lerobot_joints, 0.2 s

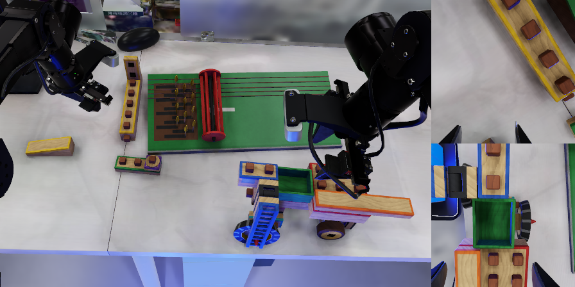R joints 17 105 117 -95 -15 -72, 316 -156 224, -1 28 -96, 100 0 -1, 64. L joints -1 130 124 -70 6 28, 495 279 85, 19 -11 -98, -49 -87 0, 40. Camera -10 8 700, 57 0 -82, 7 -100 5
{"right_j1.pos": 17.3, "right_j2.pos": 104.9, "right_j3.pos": 116.8, "right_j4.pos": -95.3, "right_j5.pos": -15.0, "right_j6.pos": -71.6, "right_grip.pos": 73, "left_j1.pos": -1.1, "left_j2.pos": 129.9, "left_j3.pos": 124.0, "left_j4.pos": -70.2, "left_j5.pos": 6.3, "left_j6.pos": 27.6, "left_grip.pos": 45}

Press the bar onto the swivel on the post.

{"right_j1.pos": 17.3, "right_j2.pos": 104.9, "right_j3.pos": 116.8, "right_j4.pos": -95.3, "right_j5.pos": -15.0, "right_j6.pos": -71.6, "right_grip.pos": 74, "left_j1.pos": -6.7, "left_j2.pos": 130.6, "left_j3.pos": 122.0, "left_j4.pos": -61.8, "left_j5.pos": 0.0, "left_j6.pos": 3.8, "left_grip.pos": 45}
